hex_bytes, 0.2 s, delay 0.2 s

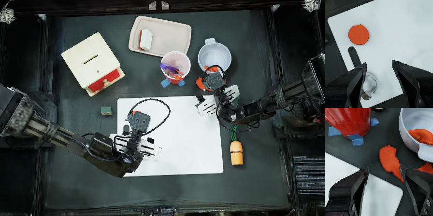R 139 1020 318, -36 69 63, 87 0 49, 50. L -79 937 136, 14 87 47, 96 0 -28, 41. Camera 1053, -1 97 24, 100 1 0

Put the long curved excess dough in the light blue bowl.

80080080080080080031778A7917BE8B377F6655C4
